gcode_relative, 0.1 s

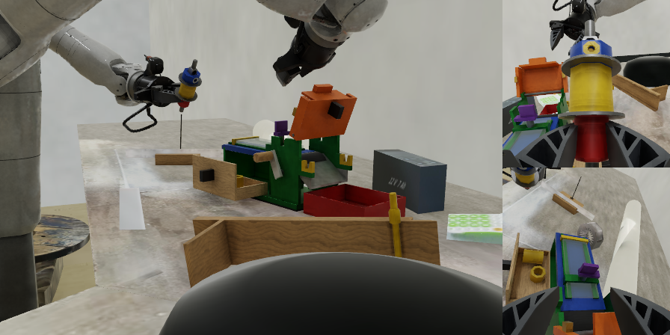R 513 -139 264, 8 86 -50, 92 12 36, 43. L 363 123 215, 32 -94 -9, -95 -31 -10, 26. Camera 49 -1060 294, 37 91 -19, 93 -37 0

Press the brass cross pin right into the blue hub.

T1 G91 G1 X0.5 Y-0.9 Z0.4 A0.0 B0.0 C0.0 S44.5
T2 G91 G1 X0.0 Y0.0 Z0.0 A0.0 B0.0 C0.0 S12.1
